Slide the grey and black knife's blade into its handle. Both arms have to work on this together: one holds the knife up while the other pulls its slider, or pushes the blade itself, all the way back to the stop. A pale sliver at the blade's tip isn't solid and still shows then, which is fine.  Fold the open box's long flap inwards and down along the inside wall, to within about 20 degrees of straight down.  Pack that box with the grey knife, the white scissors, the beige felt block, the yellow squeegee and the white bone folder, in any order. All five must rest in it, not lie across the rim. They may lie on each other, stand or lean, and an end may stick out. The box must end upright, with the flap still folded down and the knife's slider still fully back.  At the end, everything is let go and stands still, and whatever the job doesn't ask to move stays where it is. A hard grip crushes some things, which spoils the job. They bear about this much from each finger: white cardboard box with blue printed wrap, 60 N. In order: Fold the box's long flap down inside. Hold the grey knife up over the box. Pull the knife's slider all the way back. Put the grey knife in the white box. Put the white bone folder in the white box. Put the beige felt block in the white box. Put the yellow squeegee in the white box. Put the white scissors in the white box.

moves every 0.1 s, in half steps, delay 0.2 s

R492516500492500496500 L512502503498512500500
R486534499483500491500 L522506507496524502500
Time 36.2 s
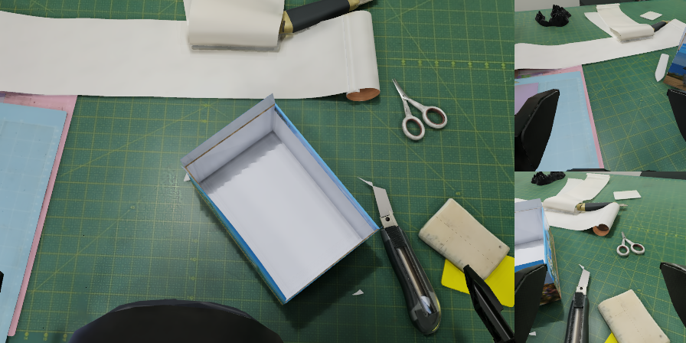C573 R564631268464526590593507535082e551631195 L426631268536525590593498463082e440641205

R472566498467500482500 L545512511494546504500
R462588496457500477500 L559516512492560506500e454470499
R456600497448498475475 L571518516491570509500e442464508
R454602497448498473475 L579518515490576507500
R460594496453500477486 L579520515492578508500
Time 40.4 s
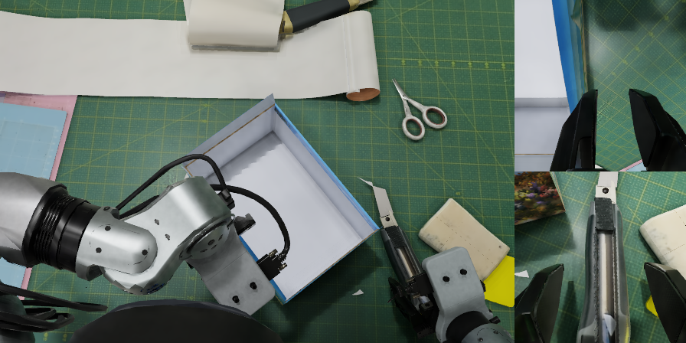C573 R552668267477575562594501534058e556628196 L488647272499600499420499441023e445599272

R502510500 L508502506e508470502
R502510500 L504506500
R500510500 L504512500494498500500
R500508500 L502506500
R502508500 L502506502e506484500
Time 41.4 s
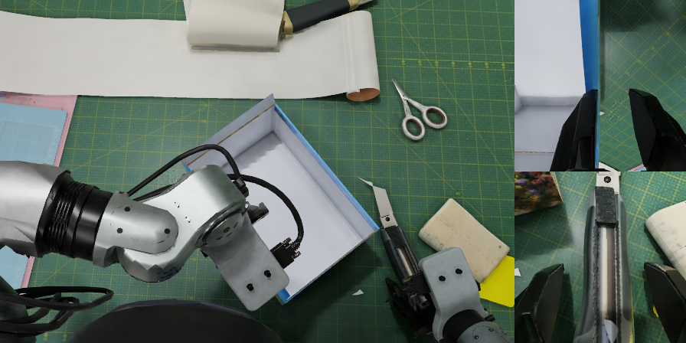C573 R552672267476575561594502535058e556629196 L492647275501600500420501441023e448593273

R502506500 L506504506
R502506500 L506504506
R502504502 L504504504e508488500
R500504502 L502504504e508486500
R500506502 L502508500
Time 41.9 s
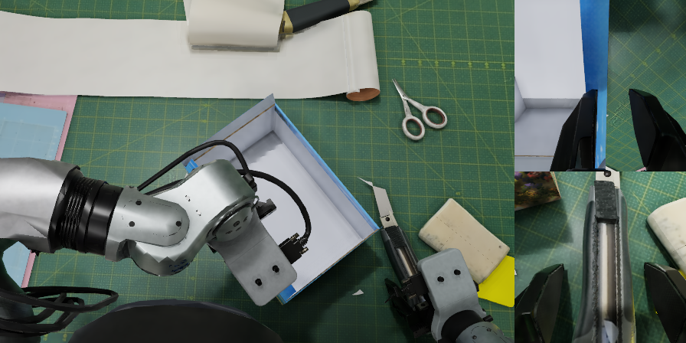C573 R552673267476575561594502535058e555629196 L493647277501600501420501441023e449593273

R502506500 L504510500
R502506500 L504508502
R502508500 L502506502
R502512498 L500506500
R500500500500500500500 L500500500500500500500
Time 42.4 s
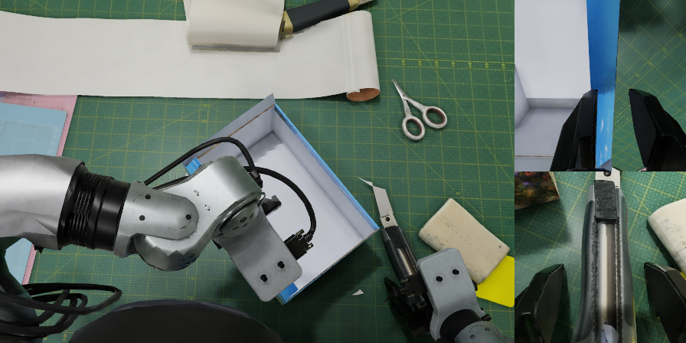C573 R552673268476575562594501535058e555629196 L495648277501600500420501441023e451592273

R500500500
R500498498
hold
hold
hold
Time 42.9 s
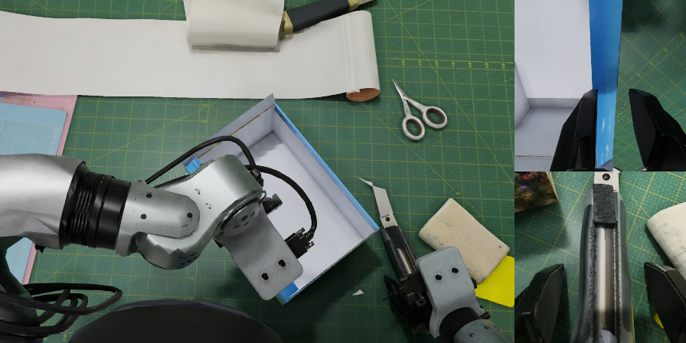C573 R552673268476574563594500535058e555629196 L495648278501600500420501440023e451592273

hold
R502500500500500500466 L498510498498500502500
R500500500502500500466 L498520498
R500500500502500500479 L498532498
R502500500502500500487 L498536498
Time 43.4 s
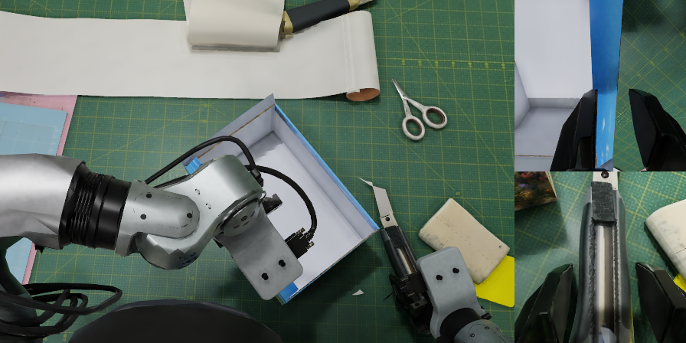C573 R552673268476575562594501535037e555629196 L495649277501600500419501441023e451593274

R500500502500500500487 L498534498
R502500502500500500487 L498530500
L498520500498500502486
L498512500498500502486
L498506500498500502493
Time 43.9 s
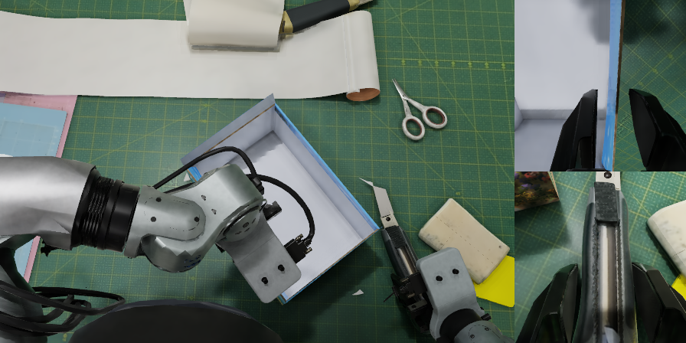C573 R552673268476574562594501535037e555629196 L495654277500600500419500441017e452596274

L498506498
L498506498
L500504498
R508482504 L500502498500500500514
R514462507 L500502500500500500514
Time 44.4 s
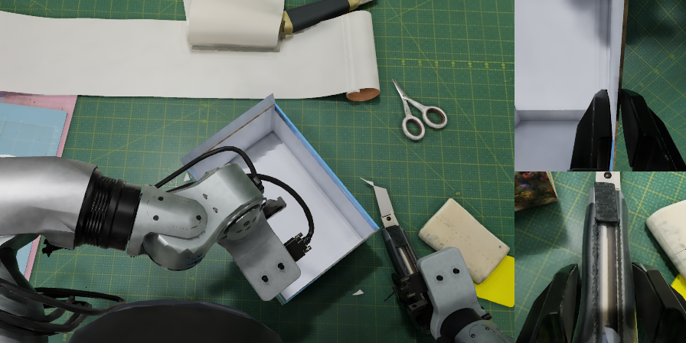C573 R552673268476574562594501535037e556629197 L495655277500600499419499441009e452596274

R515436517502490498490 L498500500500500500508
R510422525506480498490
R504408536508468496490 L500480500
R497400542508462498490 L500460500
R481398549510454499490 L498440500
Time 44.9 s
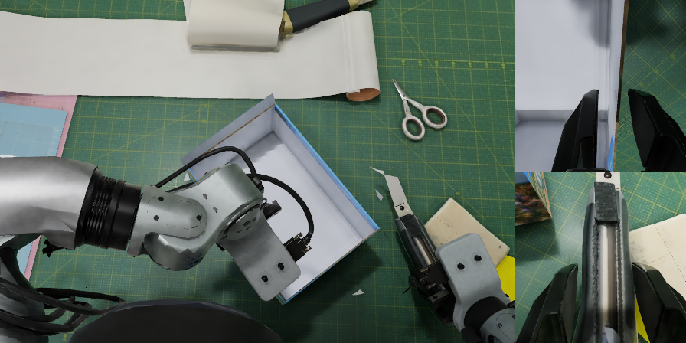C573 R555662272473575560590498544037e562625202 L494655278499600499420499440022e451595274

R469404546508452506490 L496434498498502496500
R455418543507448510490 L484440501493510490500
R445424543507444514490 L472446506489516485500
R432442536503442516490 L460450508487522479478
R426456529499442516490 L454454509484526475478
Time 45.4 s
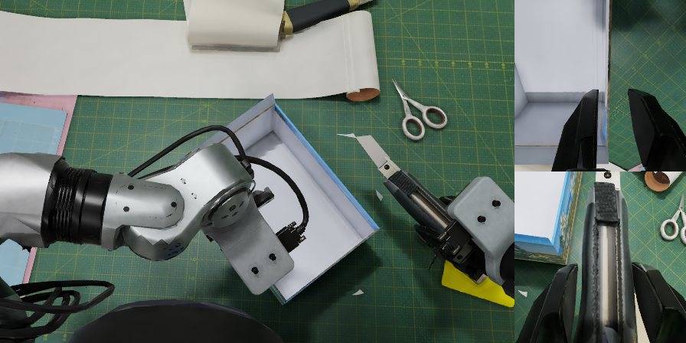C573 R548641283449570551566494575037e572618217 L490643279503600497418501442022e445591271

R421476517497440516490 L462464506485524479490
R421490511495440514490 L474472506489522483500e468490476
R420512501495436512490 L492482500493514490500e491482489
R420524495497434510490 L496490498496506496500
R429536486496438508490e477506557 L504500496
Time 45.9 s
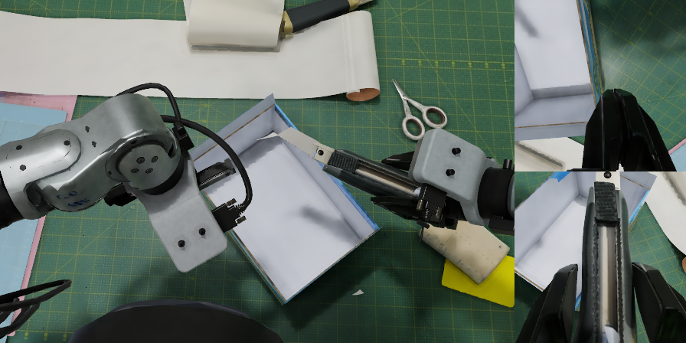C573 R530634288424562521526499596037e572615234 L482636281514598488411507454000e434590265

R437538484498444504490e477502551 L504498498
R455530485498460504490 L504496500
R465520490498472506490 L504496500
R486508497502486502490 L504496500e504484496
R494498502504492500490e501490510 Le502484496
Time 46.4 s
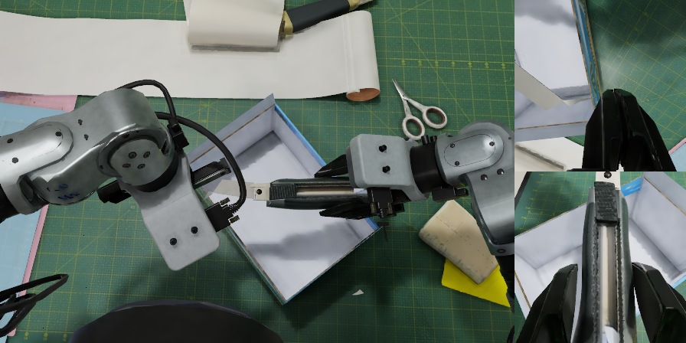C573 R518641285419558490490503599037e568617244 L482636281514598486411506455000e434588265

R498492504e504486506
R498490506 L498504498
R494488506
R496488508
R496488506
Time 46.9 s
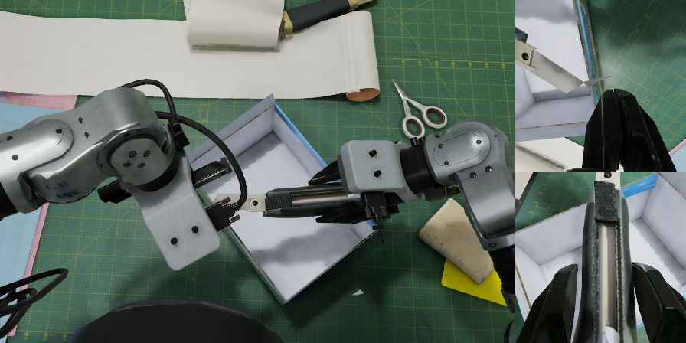C573 R517643284420559488486503599037e568617245 L482636281514598486411507455000e434587265

R498492504
R500496502
hold
hold
hold
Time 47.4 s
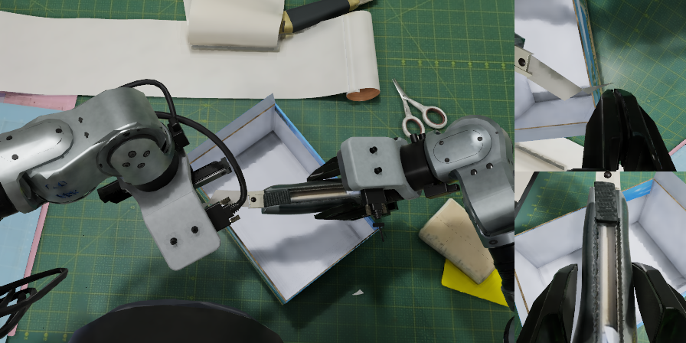C573 R517641285420558488486501599037e568616246 L482636281515598486411507455000e434587265

hold
L504502500
L508502500
L510502499500500498500
L512502499
L510502499
L510504499
